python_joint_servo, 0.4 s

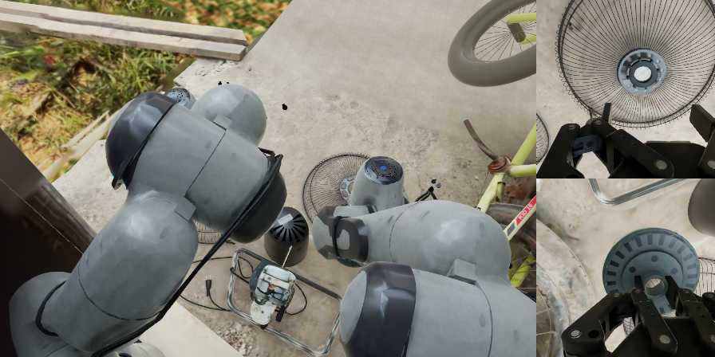R joints 8 37 12 -118 -21 154 47, 543 -3 153, 2 -3 -100, 19 98 -3, 30. L joints -22 42 40 -127 -72 153 68, 493 430 153, 15 1 -99, -13 99 -1, 88. Camera 96 -53 1141, 41 29 -87, 58 -82 0
right.servo_j([0.132, 0.638, 0.214, -2.067, -0.366, 2.686, 0.812])
right.gripper.move(0.030)
left.servo_j([-0.389, 0.725, 0.701, -2.218, -1.265, 2.673, 1.180])
left.gripper.move(0.088)

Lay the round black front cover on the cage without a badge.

right.servo_j([0.154, 0.870, 0.237, -1.657, -0.315, 2.512, 0.753])
right.gripper.move(0.000)
left.servo_j([-0.421, 0.729, 0.728, -2.230, -1.204, 2.656, 1.111])
